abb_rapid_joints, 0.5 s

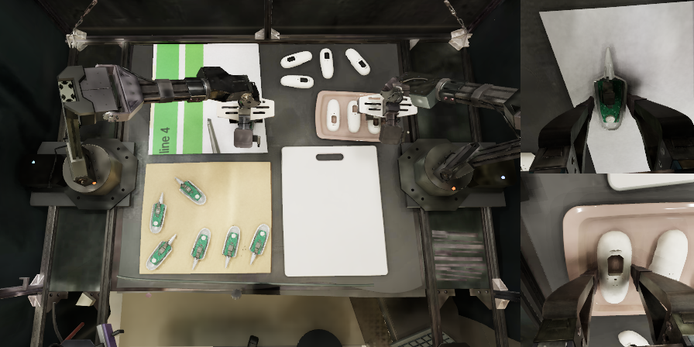R joints -48 -8 55 1 43 -135, 168 -318 17, 0 0 -100, 5 100 0, 36. L joints 20 25 5 1 59 109, 158 54 21, 0 -1 -100, 0 100 -1, 36. Camera -218 16 986, 22 0 -98, 0 -100 0
T_ROB_R: MoveAbsJ [-48.1,-7.9,54.9,0.5,43.0,-135.2], vmax, fine, tool0;
T_ROB_R: g_MoveTo 36.5;
T_ROB_L: MoveAbsJ [19.8,24.7,5.3,0.8,59.1,108.6], vmax, fine, tool0;
T_ROB_L: g_MoveTo 36.0;

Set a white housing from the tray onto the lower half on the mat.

T_ROB_R: MoveAbsJ [-41.5,-11.2,45.3,0.5,55.8,-128.5], vmax, fine, tool0;
T_ROB_R: g_MoveTo 30.8;
T_ROB_L: MoveAbsJ [18.6,20.5,2.5,0.7,66.1,107.7], vmax, fine, tool0;
T_ROB_L: g_MoveTo 56.3;
